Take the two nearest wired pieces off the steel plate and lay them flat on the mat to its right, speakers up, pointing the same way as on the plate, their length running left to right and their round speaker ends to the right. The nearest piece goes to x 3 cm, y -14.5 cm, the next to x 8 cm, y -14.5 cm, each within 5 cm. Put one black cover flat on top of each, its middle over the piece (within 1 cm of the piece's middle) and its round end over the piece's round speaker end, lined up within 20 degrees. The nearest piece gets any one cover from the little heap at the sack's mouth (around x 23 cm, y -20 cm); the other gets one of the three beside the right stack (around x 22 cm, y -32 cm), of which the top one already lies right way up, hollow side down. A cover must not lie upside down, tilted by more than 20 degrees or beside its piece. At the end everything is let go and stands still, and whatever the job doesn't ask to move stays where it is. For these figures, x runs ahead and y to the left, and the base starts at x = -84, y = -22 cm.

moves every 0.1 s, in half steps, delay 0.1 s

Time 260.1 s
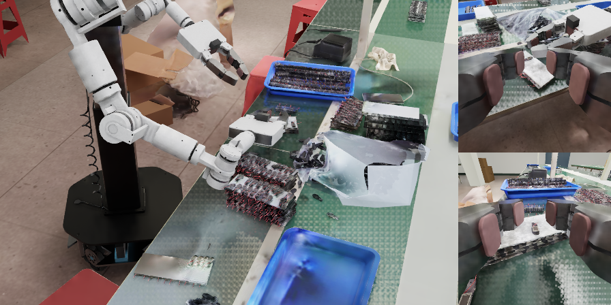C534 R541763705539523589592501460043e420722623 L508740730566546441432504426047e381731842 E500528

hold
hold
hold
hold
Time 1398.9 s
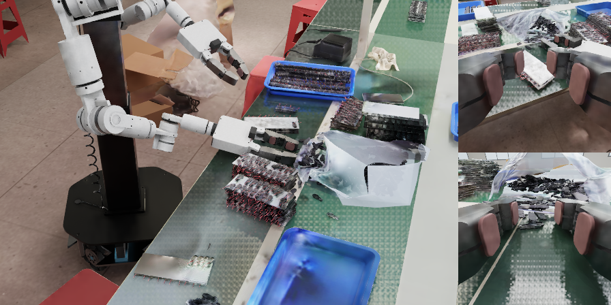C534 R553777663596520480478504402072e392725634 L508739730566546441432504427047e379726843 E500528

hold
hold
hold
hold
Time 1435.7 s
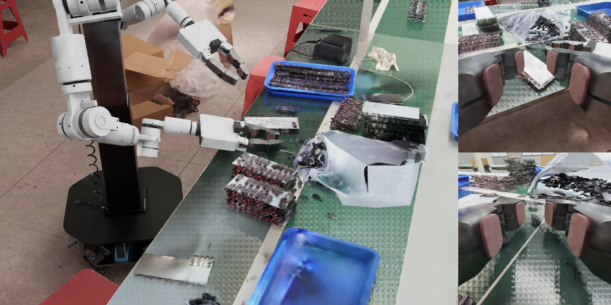C534 R540775678597523507507503400042e384718612 L508739730566546441432504426047e379726843 E500528

hold
hold
hold
hold
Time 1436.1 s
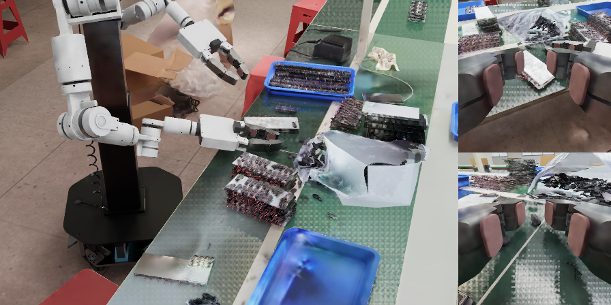C534 R540775678597523507507503400042e384718612 L508739730566546441432504426046e379726843 E500528

hold
hold
hold
hold
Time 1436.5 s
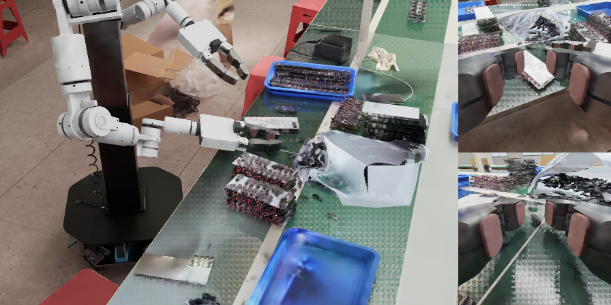C534 R540775678597523507507503400042e384718612 L508739730566546441432504426046e379726843 E500528

hold
hold
hold
hold
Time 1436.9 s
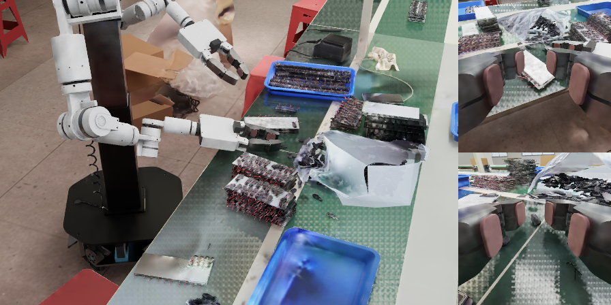C534 R540775678597523507507503400042e384718612 L508739730566546441432504426046e379726843 E500528

hold
hold
hold
hold
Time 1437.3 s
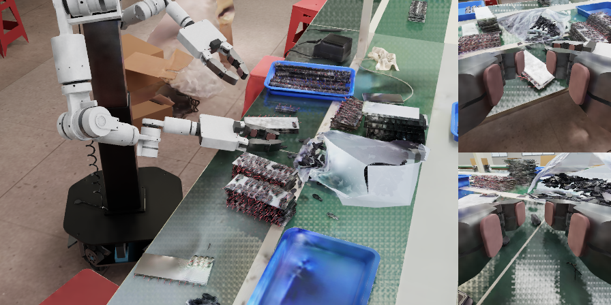C534 R540775678597523507507503400042e384718612 L508739730566546441432504426045e379726843 E500528

hold
hold
hold
hold
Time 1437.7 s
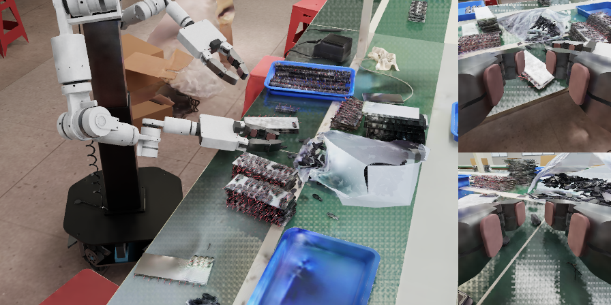C534 R540775678597523507507503400042e384718612 L508739730566546441432504426045e379726843 E500528

hold
hold
hold
hold
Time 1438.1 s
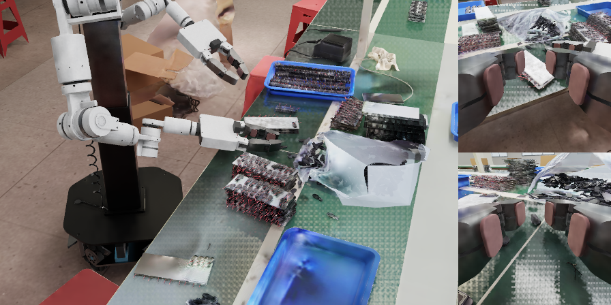C534 R540775678597523507507503400042e384718612 L508739730566546441432504426045e379726843 E500528

hold
hold
hold
hold
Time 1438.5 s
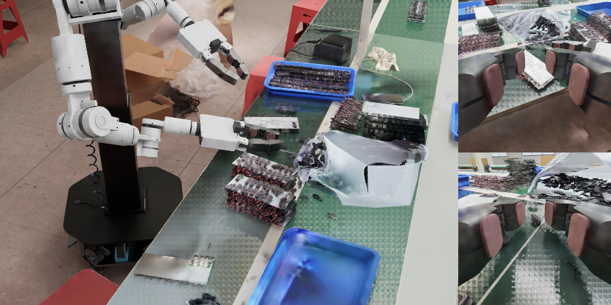C534 R540775678597523507507503400042e384718612 L508739730566546441432504426045e379726843 E500528

hold
hold
hold
hold
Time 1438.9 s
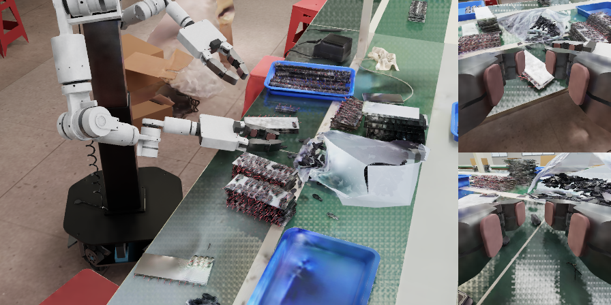C534 R540775678597523507507503400042e384718612 L508739730566546441432504426045e379726843 E500528

hold
hold
hold
hold
